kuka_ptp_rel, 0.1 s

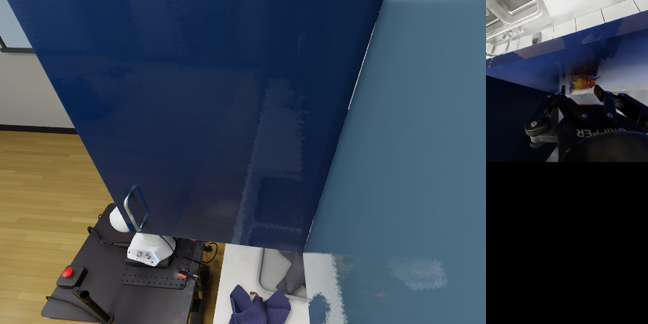R joints -28 -3 18 -90 -8 138 9, 701 -125 666, 75 -23 -62, 29 96 0, 70. Camera 454 -594 1111, -6 75 -65, 100 8 0

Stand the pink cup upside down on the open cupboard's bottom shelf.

; hold
